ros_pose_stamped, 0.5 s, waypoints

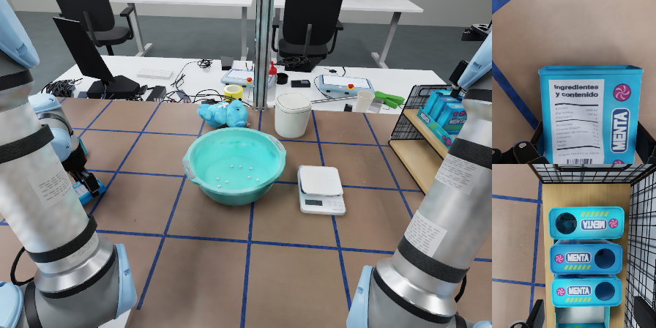R 664 -614 289, 0 0 -100, 14 -99 0, 88. L 453 523 13, 1 0 -100, 54 84 1, 82. Camera -111 -18 674, 74 5 -67, 7 -100 1
right_pose: {position: {x: 0.6635, y: -0.6141, z: 0.2889}, orientation: {x: 0.998, y: 0.070, z: 0.002, w: 0.002}}
right_gripper: {position: 0.0880}
left_pose: {position: {x: 0.4533, y: 0.5233, z: 0.0126}, orientation: {x: 0.282, y: 0.960, z: 0.002, w: 0.003}}
left_gripper: {position: 0.0823}

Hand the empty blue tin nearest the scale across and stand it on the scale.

right_pose: {position: {x: 0.6629, y: -0.6144, z: 0.2948}, orientation: {x: 0.998, y: 0.070, z: 0.004, w: 0.003}}
left_pose: {position: {x: 0.4526, y: 0.5229, z: 0.0129}, orientation: {x: 0.282, y: 0.960, z: 0.000, w: 0.002}}
left_gripper: {position: 0.0412}
